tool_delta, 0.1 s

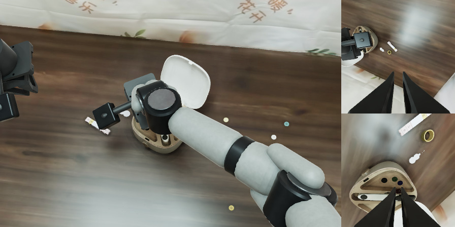R -51 1054 491, -6 98 16, -39 -17 91, 9. L -259 887 462, 29 96 -3, -95 28 -16, 14. Camera 1118, 0 91 42, 100 0 0

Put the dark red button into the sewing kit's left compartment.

R503502500500501500496 L500500500500500500501
